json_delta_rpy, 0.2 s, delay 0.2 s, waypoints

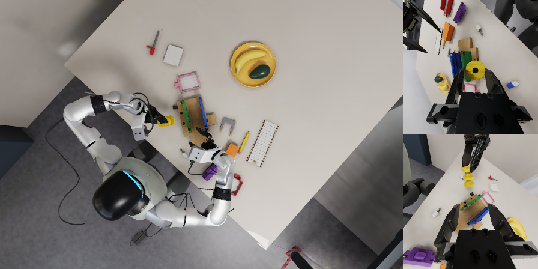R 272 -18 180, -7 88 -48, 86 29 42, 60. L 221 113 157, 17 -60 -78, -60 57 -57, 40. Camera 266 -65 1327, 3 3 -100, 71 -70 0

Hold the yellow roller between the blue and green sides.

{"right": {"position": {"x": 6.9, "y": 42.5, "z": 0.0}, "rotation": {"roll": -8.3, "pitch": -5.4, "yaw": 11.5}}, "left": {"position": {"x": 24.1, "y": -18.3, "z": 2.0}, "rotation": {"roll": -1.0, "pitch": -12.2, "yaw": -6.5}, "grip": 0.00}}
